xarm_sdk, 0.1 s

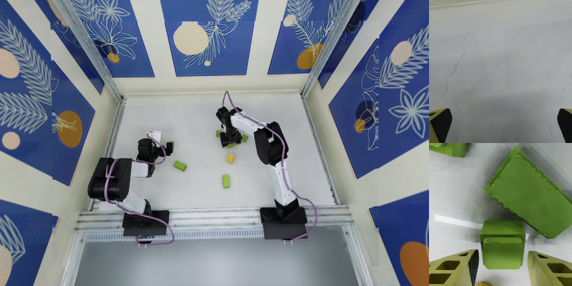R 369 -92 19, -2 -1 -100, 22 -98 1, 41. L 378 273 65, 87 -10 -49, -14 -99 -4, 93. Camera -167 -5 965, 51 0 -86, -2 -100 -1
right.set_servo_cartesian([369.3, -91.7, 19.0, 179.7, 1.3, 12.6])
right.set_gripper_position(374)
left.set_servo_cartesian([378.1, 273.4, 64.8, -175.5, -60.6, -12.1])
left.set_gripper_position(850)

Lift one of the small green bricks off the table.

right.set_servo_cartesian([371.2, -91.9, 16.0, 179.8, 0.8, 13.2])
right.set_gripper_position(365)
